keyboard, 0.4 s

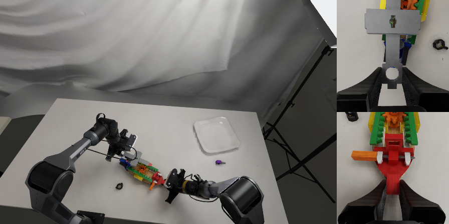R 12 890 282, -65 68 33, 45 0 89, 18. L -203 796 400, 10 99 -1, -33 2 -94, 30. Camera 919, 2 77 64, 100 -3 0

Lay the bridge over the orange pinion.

R> x15 L> d6 f10 s11 e2 x12
